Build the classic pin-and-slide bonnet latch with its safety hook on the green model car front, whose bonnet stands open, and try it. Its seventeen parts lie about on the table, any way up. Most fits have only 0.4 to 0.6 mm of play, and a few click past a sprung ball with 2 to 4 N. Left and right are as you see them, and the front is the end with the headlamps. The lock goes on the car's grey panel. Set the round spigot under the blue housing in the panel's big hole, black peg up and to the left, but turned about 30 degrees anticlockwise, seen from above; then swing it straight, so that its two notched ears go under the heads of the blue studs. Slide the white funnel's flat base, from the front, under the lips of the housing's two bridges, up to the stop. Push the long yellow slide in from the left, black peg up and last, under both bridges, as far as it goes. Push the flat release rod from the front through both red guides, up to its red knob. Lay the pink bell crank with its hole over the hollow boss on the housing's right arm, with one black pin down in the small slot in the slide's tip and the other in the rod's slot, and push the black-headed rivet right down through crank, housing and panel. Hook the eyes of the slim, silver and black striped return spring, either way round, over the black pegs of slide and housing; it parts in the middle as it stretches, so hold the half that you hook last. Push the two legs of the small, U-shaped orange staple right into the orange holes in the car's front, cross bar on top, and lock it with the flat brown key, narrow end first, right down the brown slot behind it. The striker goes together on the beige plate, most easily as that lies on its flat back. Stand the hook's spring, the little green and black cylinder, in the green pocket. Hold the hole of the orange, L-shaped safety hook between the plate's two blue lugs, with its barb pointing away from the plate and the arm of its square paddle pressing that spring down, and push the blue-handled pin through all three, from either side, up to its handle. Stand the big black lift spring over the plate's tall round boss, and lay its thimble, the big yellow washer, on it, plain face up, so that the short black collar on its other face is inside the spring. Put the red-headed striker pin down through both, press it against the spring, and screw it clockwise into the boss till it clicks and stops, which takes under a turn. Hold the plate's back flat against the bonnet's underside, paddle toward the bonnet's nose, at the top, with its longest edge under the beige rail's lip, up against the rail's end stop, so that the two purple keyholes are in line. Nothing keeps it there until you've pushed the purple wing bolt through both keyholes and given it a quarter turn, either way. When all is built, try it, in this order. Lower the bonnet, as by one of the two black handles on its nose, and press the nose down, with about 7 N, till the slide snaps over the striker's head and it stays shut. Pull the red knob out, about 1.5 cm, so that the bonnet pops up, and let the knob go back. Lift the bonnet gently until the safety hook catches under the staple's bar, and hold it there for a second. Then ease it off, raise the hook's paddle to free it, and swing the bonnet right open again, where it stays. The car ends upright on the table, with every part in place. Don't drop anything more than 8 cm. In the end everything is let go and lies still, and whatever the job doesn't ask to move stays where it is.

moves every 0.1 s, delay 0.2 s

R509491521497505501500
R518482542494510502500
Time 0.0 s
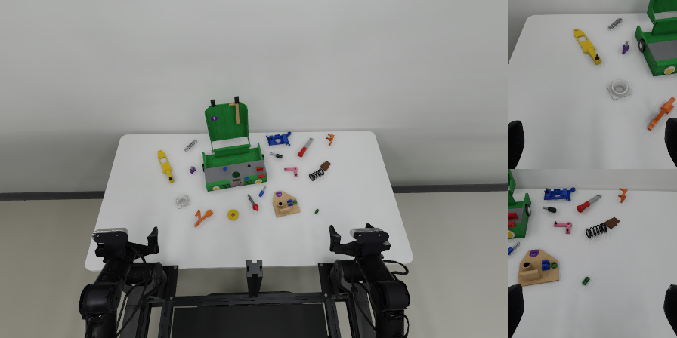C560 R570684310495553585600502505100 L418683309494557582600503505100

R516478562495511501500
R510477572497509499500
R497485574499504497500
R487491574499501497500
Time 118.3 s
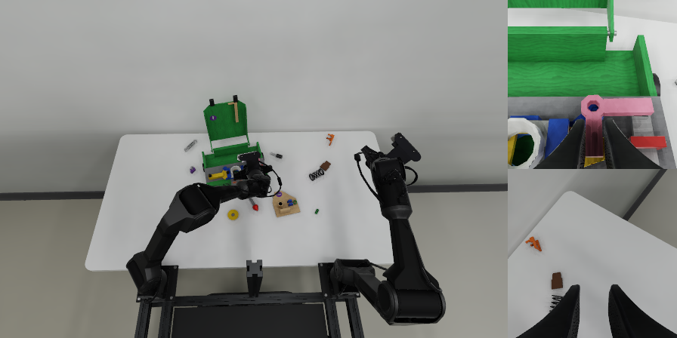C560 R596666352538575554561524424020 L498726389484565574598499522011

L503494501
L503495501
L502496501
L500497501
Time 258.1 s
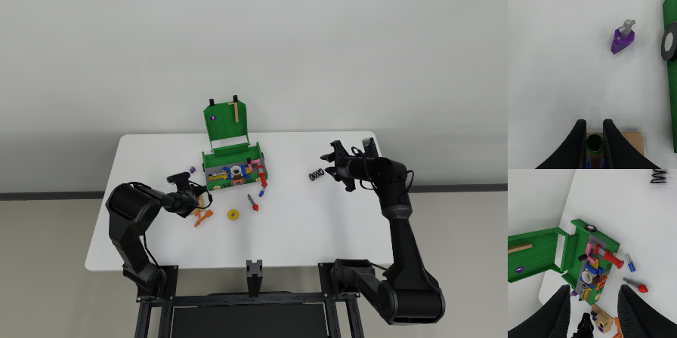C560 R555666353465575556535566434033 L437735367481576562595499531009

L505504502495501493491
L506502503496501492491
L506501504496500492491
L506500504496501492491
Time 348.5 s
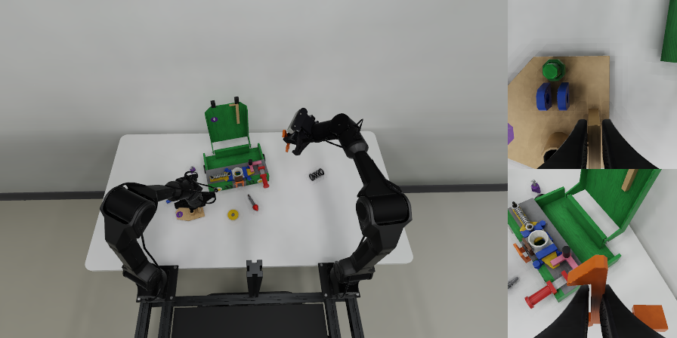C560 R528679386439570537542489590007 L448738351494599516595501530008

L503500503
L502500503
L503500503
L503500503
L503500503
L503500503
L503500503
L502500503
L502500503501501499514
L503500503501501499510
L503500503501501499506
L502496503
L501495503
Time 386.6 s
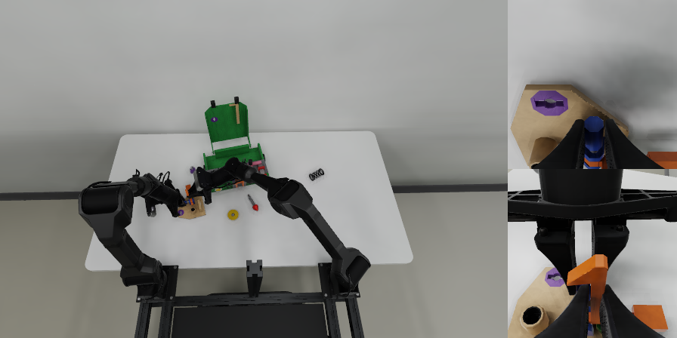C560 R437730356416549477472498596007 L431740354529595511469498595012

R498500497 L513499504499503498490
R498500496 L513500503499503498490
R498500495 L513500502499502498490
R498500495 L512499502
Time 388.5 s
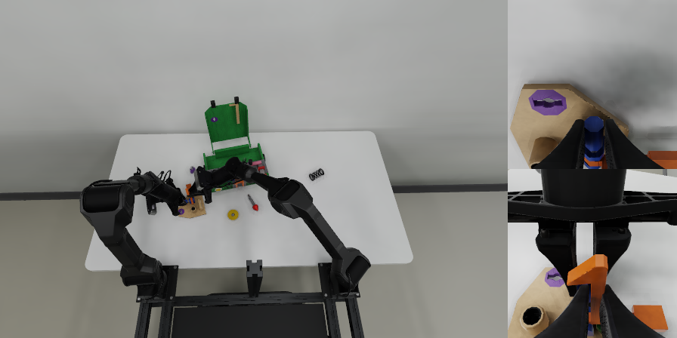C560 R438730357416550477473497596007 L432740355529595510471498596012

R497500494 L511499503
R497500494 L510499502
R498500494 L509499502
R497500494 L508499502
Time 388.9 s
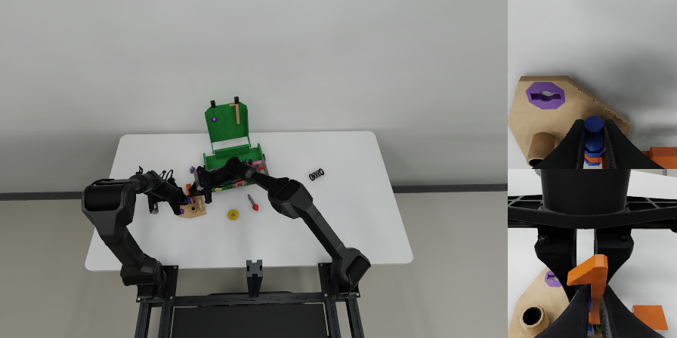C560 R438730357416549477473497596007 L434740355529595510471499596012

R497500494 L508499502
R497500494 L508499502
R497500494 L508499502
R498500494 L508499502
R498500494 L508499502
R497500494 L508499502
R497500494 L508499502
R497500494 L508499502
R499500497 L504499501500501500490
R500500499500500499493 L499499500500500501490
R501500502
R503500504500501499493
R503500504500501499514 L500499500500501500514
R503500504500501499508 L500499500500501500508
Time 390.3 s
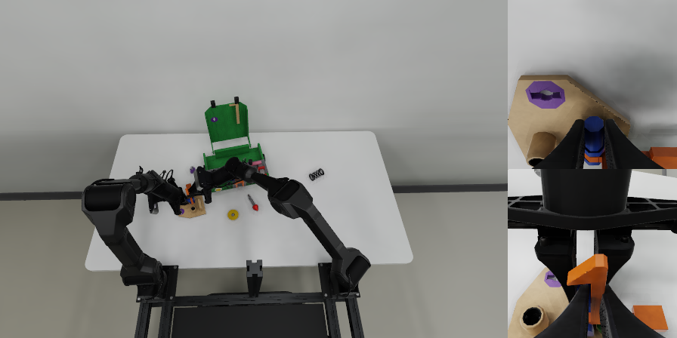C560 R437730357416550478473497596007 L433740355529595510471499596012

R503500504 L501499500
R507500511
R509500514500503499500
R509500514500503499500
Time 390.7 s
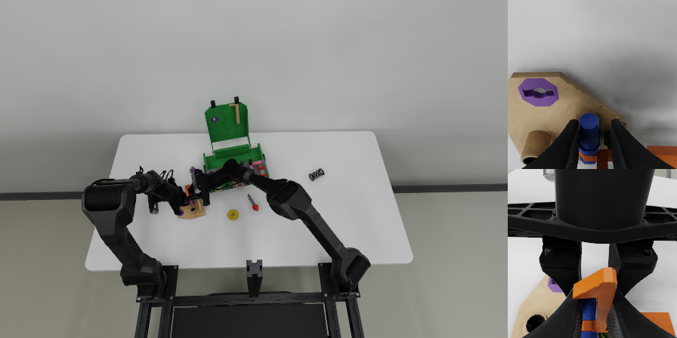C560 R436730355417550476471496596015 L433740355529595510470499596020

R508500513
R511497512 L497491500
R514495511 L493482499
R518491509 L490475498500501501500
R521490506 L489472497
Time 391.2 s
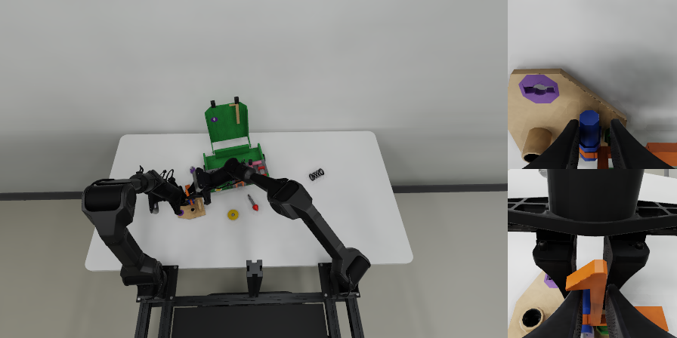C560 R437729357416550478472496596015 L434739355529595509472499596020

R534486505501498497500 L491481497
R546482505503496493500 L494491498
R561485505506493484500 L497497499
R570490504509491476500 L497498500
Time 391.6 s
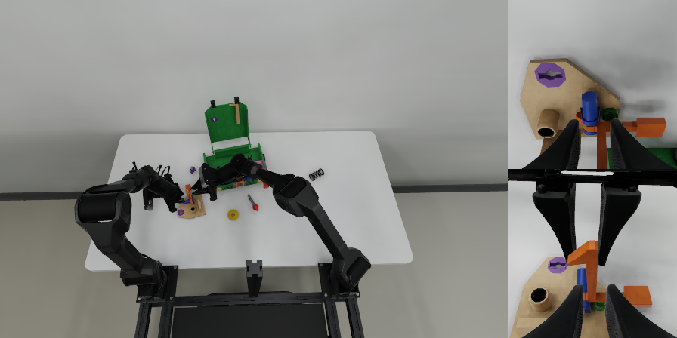C560 R445725359417552479473496596015 L432732355529595509474499597020

R577495505510493471507 L497498500
R581499506511495469507 L497498500
R582502508510498468511 L498498500
R583504510510500468508
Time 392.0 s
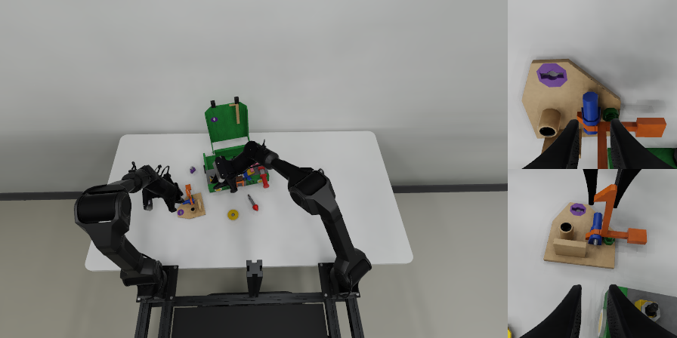C560 R466720362434572480463492593019 L431732355529595509473499596020

R583507512510502468510
R584508513510503469507
R584509513510503469509
R585509512510503469507
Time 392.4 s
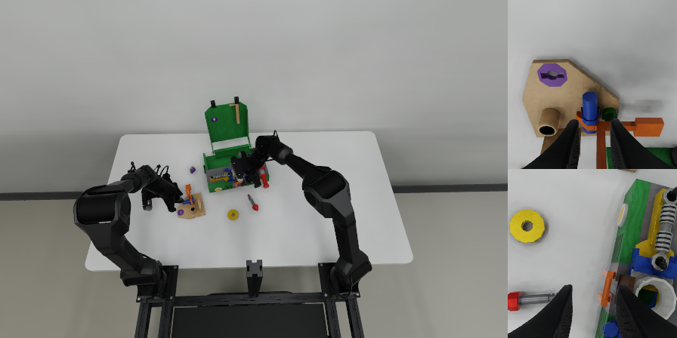C560 R492720366463592491459492591031 L431731355529595509472499596020

R585509511510502469510
R585509511510501469507
R584508511511500469509
R584506512512498469507
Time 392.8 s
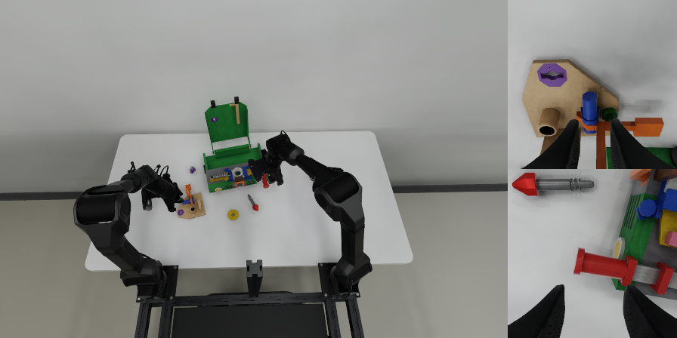C560 R519722371495600504459495591042 L431731355529595509472499596020

R579505513512496470500
R575504514512494472500
R557516513509495480500
R540528512506496488500
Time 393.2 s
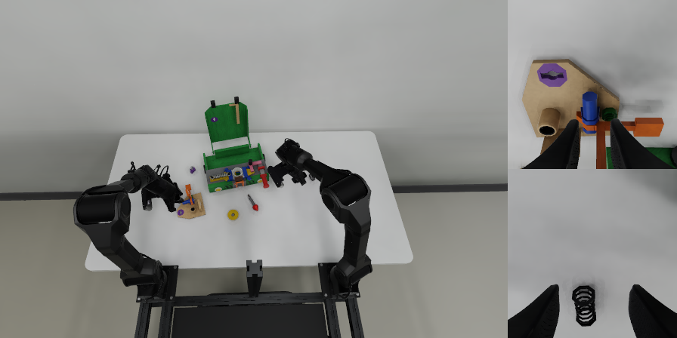C560 R545724374528595516454499589049 L431731355529595509472499596020

R521524508503498495500
R511517502
R506509499
R505507498
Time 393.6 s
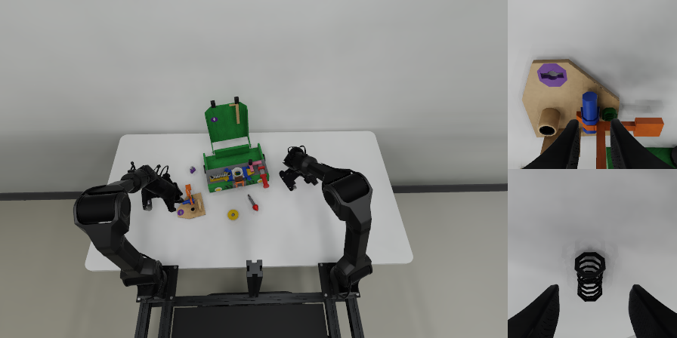C560 R557729378539589525450497587049 L431731355529595509472499596020

R505506498
R504506498
R504506498
R502504498
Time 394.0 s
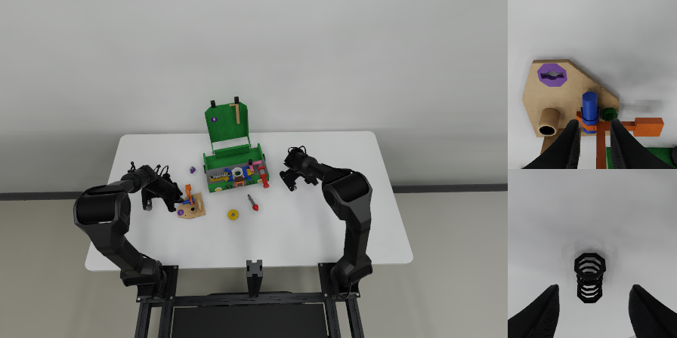C560 R557730378539589525450497587049 L431731355529595509472499596020

R501502499
hold
hold
hold
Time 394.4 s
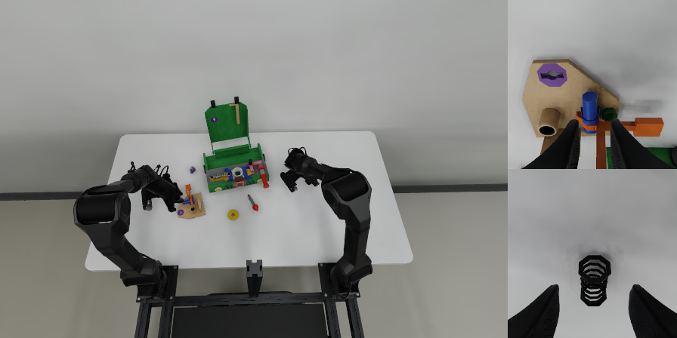C560 R558731378540588524450498587049 L431731355529595509472499596020

R504507502
R507515505500500498500
R509519506
R509518505500501498500
R507514504
R506511504
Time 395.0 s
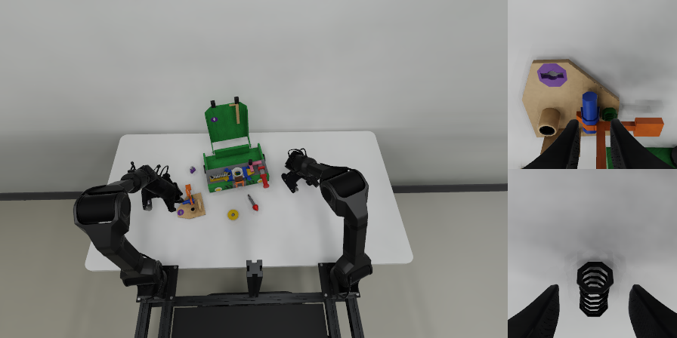C560 R560736379541588524450500587049 L431731355529595509472499596020

R504508503
R504507503
R503507502
R503507502
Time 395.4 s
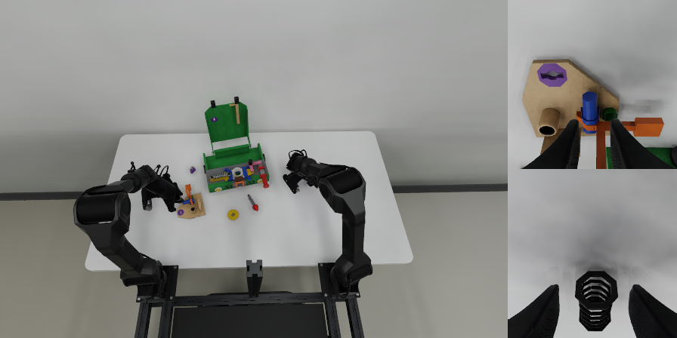C560 R562740380542588524451500587049 L431731355529595509472499596020

R504507502
R503505502
R502502501
hold
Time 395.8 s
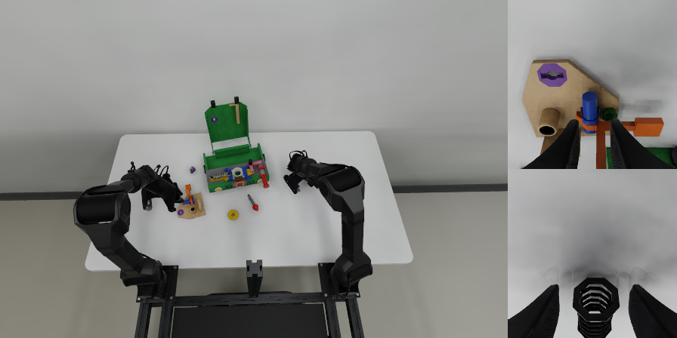C560 R563742381542588524451500587049 L431731355529595509472499596020

hold
R500500500501500500460
R500500500501500500460
R500499500501500500465
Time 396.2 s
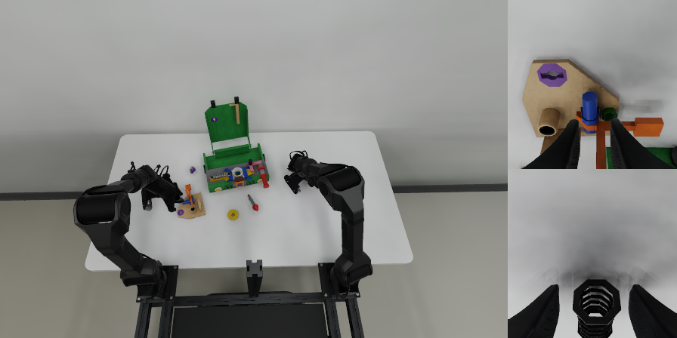C560 R564742381542588524451500587042 L431731355529595509472499596020

R499499500500500500470
R499500500500500500470
R499499500500500500470
hold
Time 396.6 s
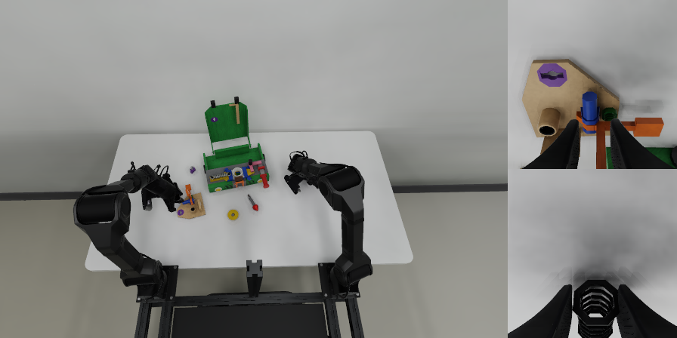C560 R564742381542587524451499587030 L431731355529595509472499596020

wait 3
R499495500 L500496500
R500490500 L500491500
R500482500 L500484500
R500475500 L500479499
R492467503504501502490 L501469499502502501500
R484461507508502504490 L502460498505504501500
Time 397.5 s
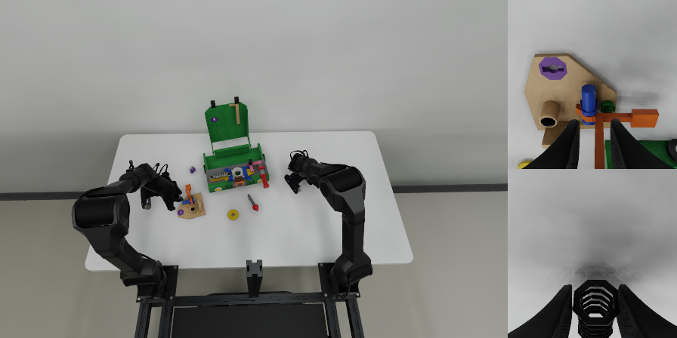C560 R564740381542587524451500587030 L431728355529595509473499596019

R466465511516504511490 L504450498512509503500
R451471513522505516490 L507445497517513504500
R438476511524507523490 L509441497521517505500
R431479508524506526490 L510438498522519505500
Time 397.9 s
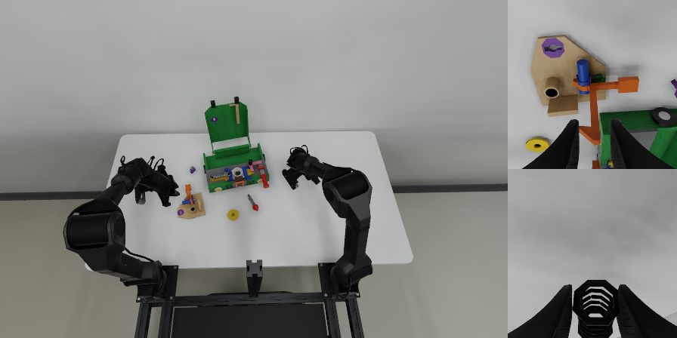C560 R558730382538587531454489588030 L431713355527595517477489597019

R429478501521505529490 L510437498523520505500
R428477496519505531490 L510437498524521506500
R428476490515504533490 L510438498524520506500
R428476485511503534490 L511439498524520506500
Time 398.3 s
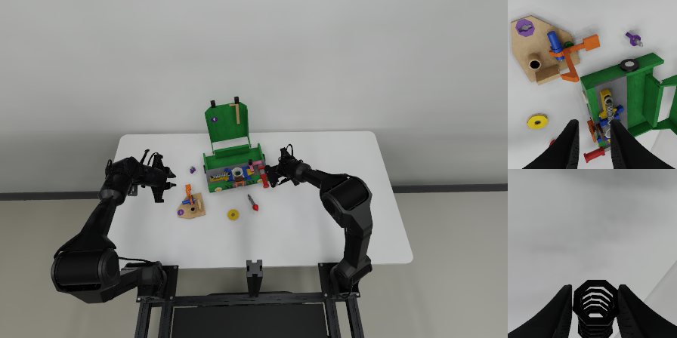C560 R536724383517585550468456584030 L434692354527589535497464593019

R429476479507502534490 L510446499521518505500
R430476475504501534490 L511453499518516504500
R431478470500500534490 L508471500511510502500
R432478467497499534490 L505486500506506500500
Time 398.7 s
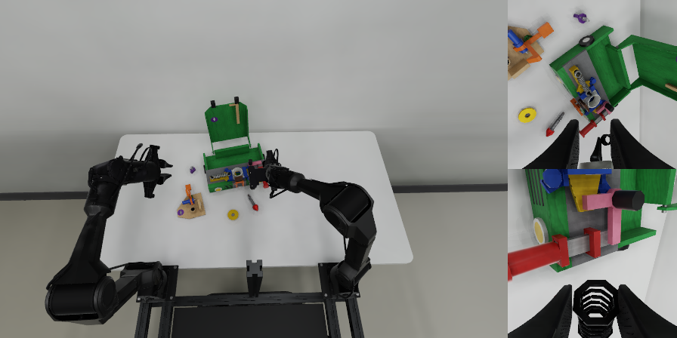C560 R513718378490580560491440579030 L436672354530580551518442580019

R434479464493499534490 L503495501502503500500
R435480461491498533490 L503498501
R435482460488497531490 L503498502
R435484458485496530490 L502498502
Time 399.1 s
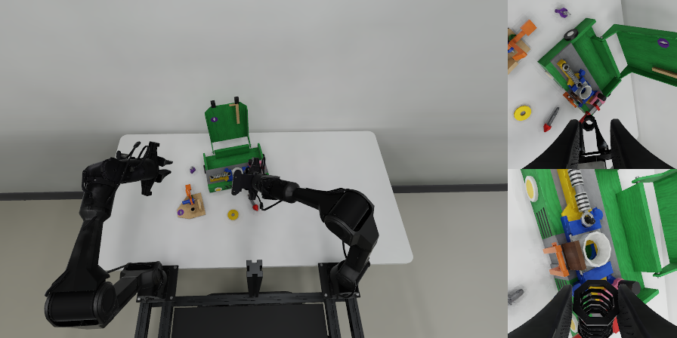C560 R491713367462573556513444582030 L438667353533577554523438575019

R433488462483495529490 L501499502
R429492466480495528490 L501499502
R426500476479496527490 L501499502
R424506483479495525490
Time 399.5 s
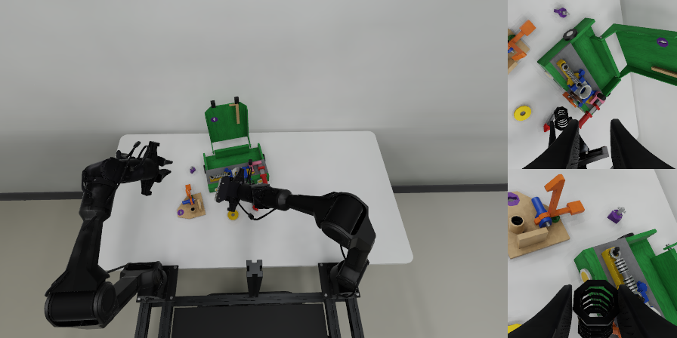C560 R470710354438566543525464590030 L438667353533577554524438574019

R433514489482495522490
R442519490485495519490
R463521494491496513490
R479519497496498509490
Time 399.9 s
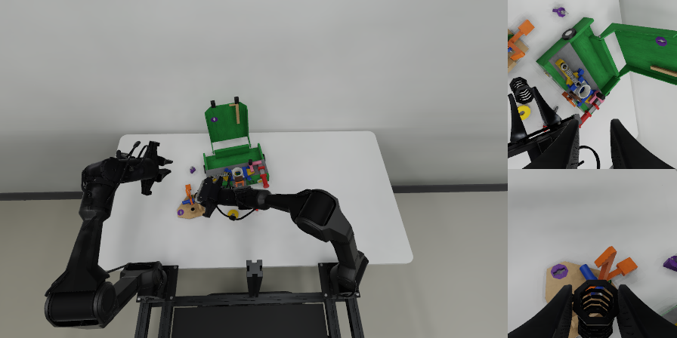C560 R448715348422556526527492596030 L438667353533577554524437574019

R489509499500499505490
R492498501501499504490
R495496501
R495496501
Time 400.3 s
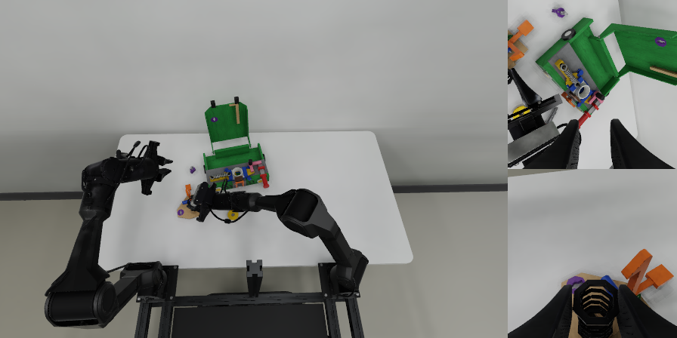C560 R442723346417552522526500597030 L438667354533577555524437574019

R495495500
R495495500
R496496500
R497496500
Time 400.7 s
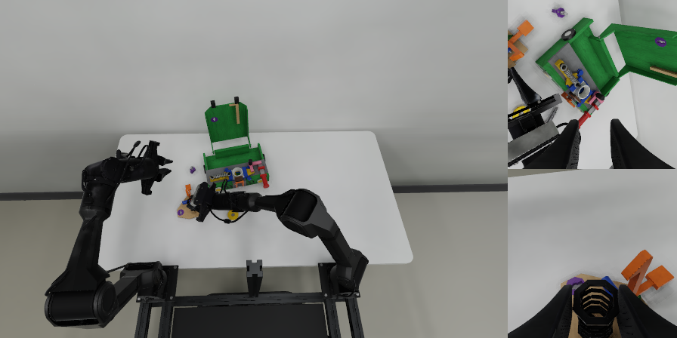C560 R442723347417552522525500597030 L438667354533577555524437574019

R498497500
R499498500
hold
hold
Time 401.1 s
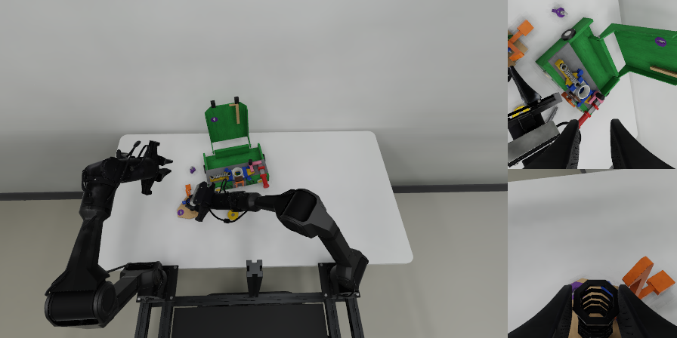C560 R441722347416551521525501597030 L438667354533577555524437574019

hold
R501501500500500502490
R501502499501500504490
R502503498501500505490
R504507497501500505490
R505509497501500504490
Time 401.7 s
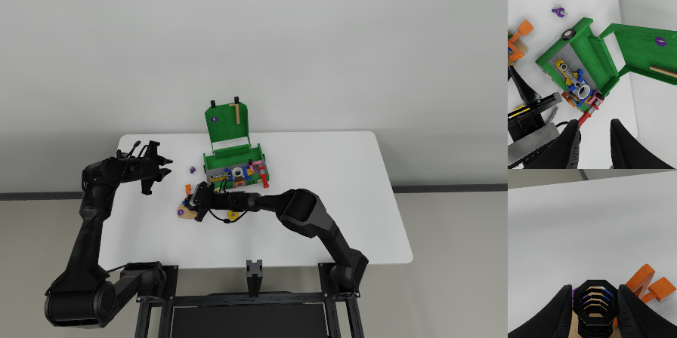C560 R440721346414547521524501597030 L438667354533577555524437574019

R506509498501500504490
R506508499501500504490
R507508500501500505490
R506507502501501503490
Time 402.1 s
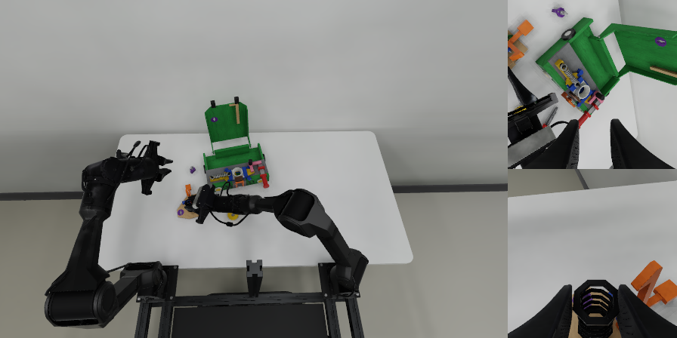C560 R440722345411541521523501597030 L438667354533577555524437574019

R506506502
R505505502
R505505502
R505505502
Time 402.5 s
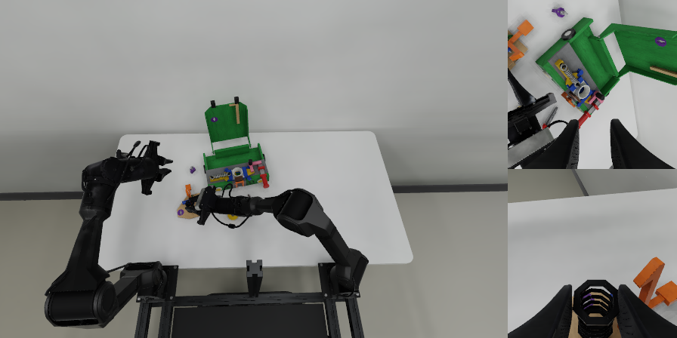C560 R441722345410537521523501597030 L438667354533577555524437574019

R505505502
R504505502
R503503501
R502502501
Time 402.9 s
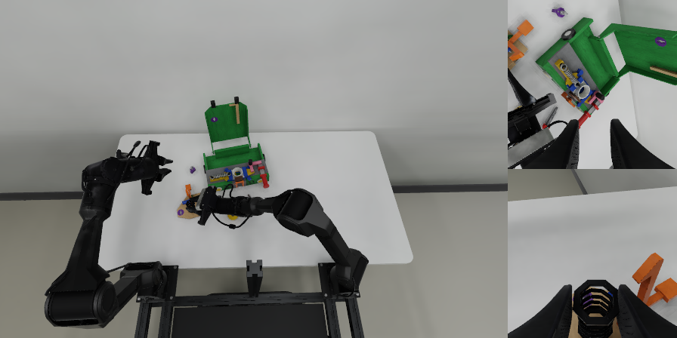C560 R441723345410538521523501597030 L438667354533577555524437574019

hold
hold
hold
hold
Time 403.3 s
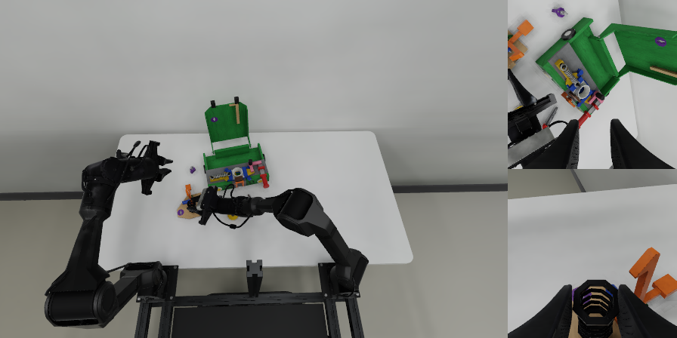C560 R442723345410538522524501597030 L438667354533577555524437574019

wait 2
R500502500
R500503500
R500503500
R500503500
R499502500
R498501500
R497501499
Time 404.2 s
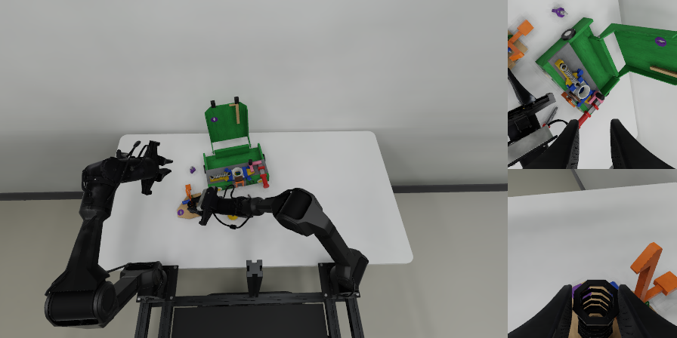C560 R442725345410538521524501597030 L438667354533577555524437574019

R496500500499499498490
R495500500499499496490
R495500500498499494490
R495501500499499492490
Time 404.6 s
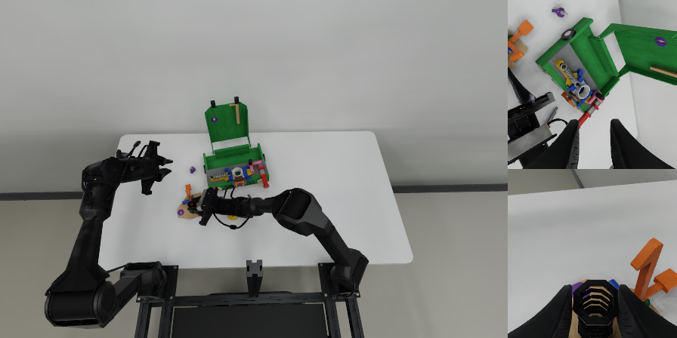C560 R442726345411539521524501597030 L438667354533577555524437574019

R495503499499499493490
R496503499500500495490
R496503499
R496505499500499497490
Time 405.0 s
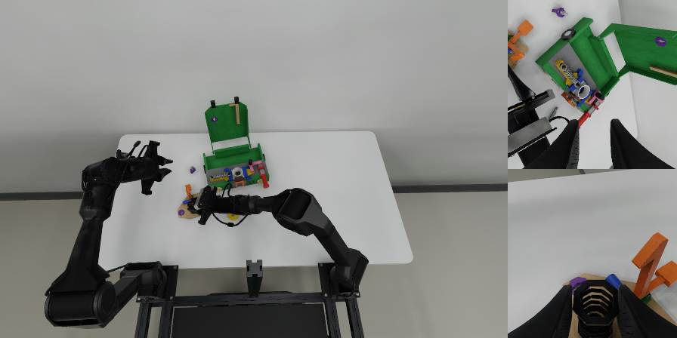C560 R442727346413546520524502597030 L438667354533577555524437574019

R495506499
R495507499
R496504499
R496500499
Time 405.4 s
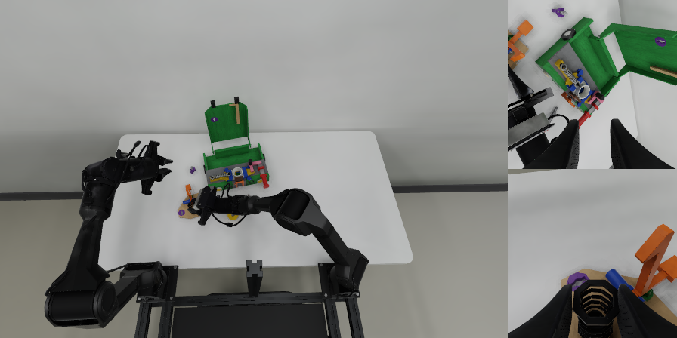C560 R441730346415548520524502597030 L438667354533577555524437574019

R497501498
R497501498
R497501498
R497501498
R497501499
R498501499
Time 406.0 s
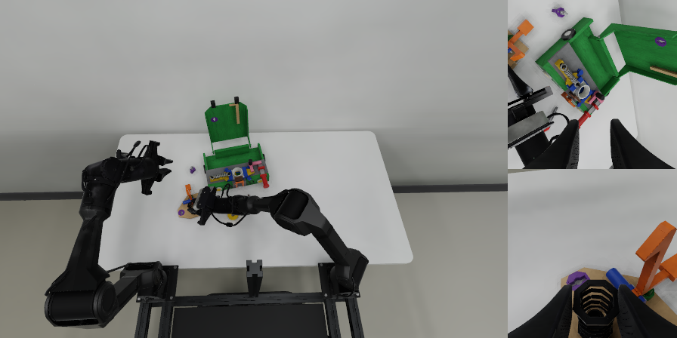C560 R441730346414548520524502597030 L438667354533577555524437574019

hold
hold
hold
hold
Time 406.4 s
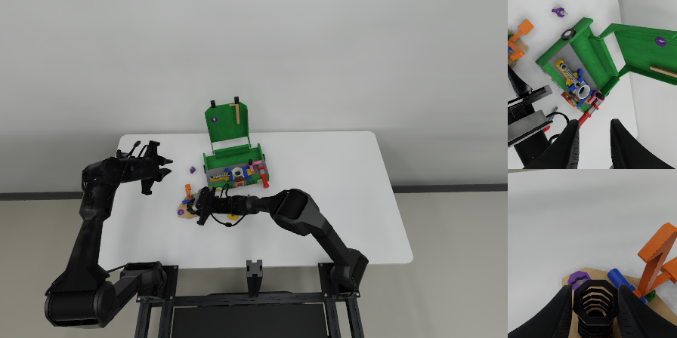C560 R440730346415548520523502597030 L438667354533577555524437574019

R500500501
R500499502
R500499502500501500514
R501499502500501500509
R501499502500501501506
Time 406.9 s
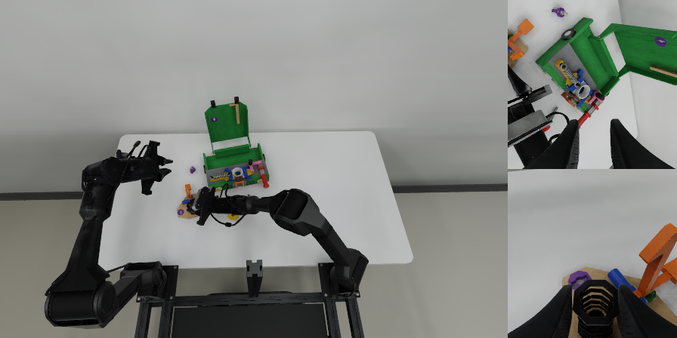C560 R440730346415548520523501597031 L438667354533577555524437574019

R500498502
R500497502
R500497502
R504494500
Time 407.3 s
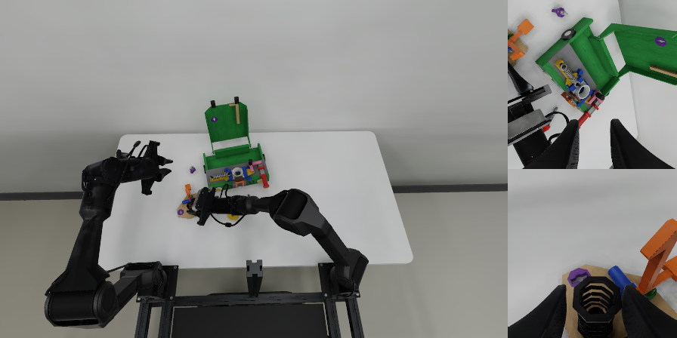C560 R440731346415549520523501597038 L438667354533577555524437574019

R508492499
R514489496
R518483496
R530479495500502500500
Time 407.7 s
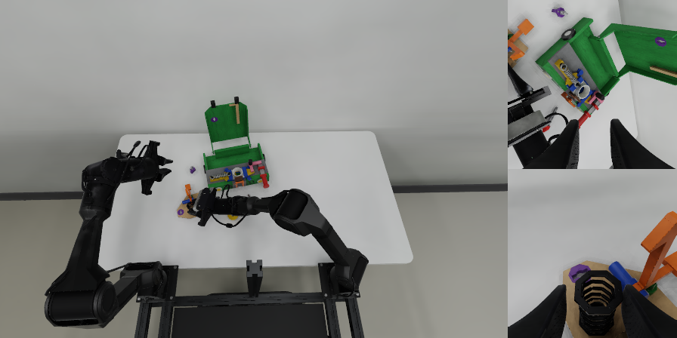C560 R442731345415550520523501597038 L438667354533577555524437574019

R542478494499504498500
R555485492497507493509
R563492491495510488509
R569499491494513484512
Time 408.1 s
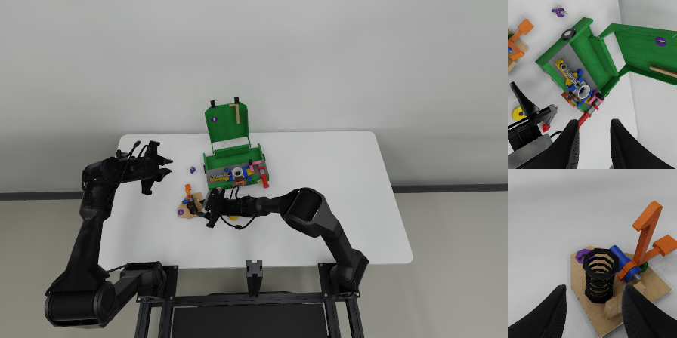C560 R452726342417552520525502597040 L438667354533577555524437574019

R571503491493514483509
R571507491492514483512
R569511492492515483509
R545521498494511487505
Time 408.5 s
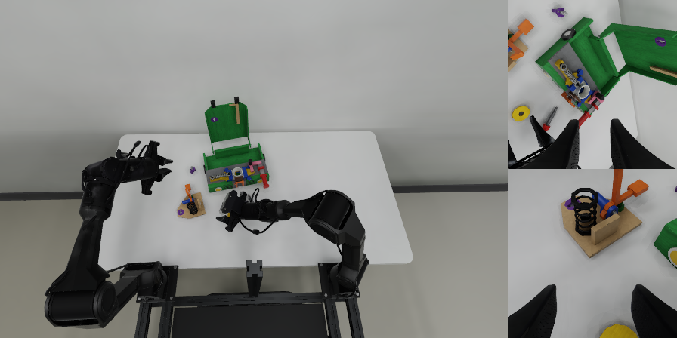C560 R473725338430566526536502593054 L438667354533577555524437574019

R522530503497507492500
R508522505498504496500
R504513503
R503504502
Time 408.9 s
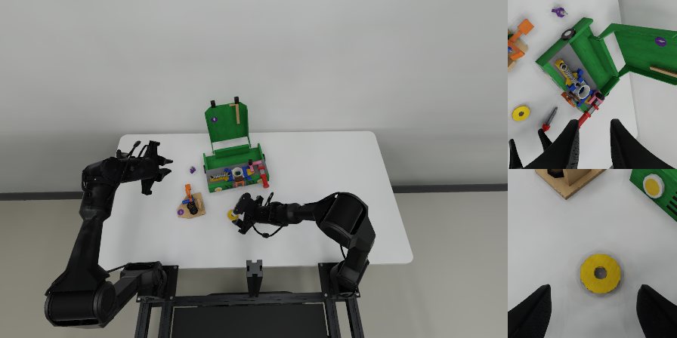C560 R486731337442576529547502588060 L438667354533577555524437574019

R502501502
R502501502
R502501502
R501501501
hold
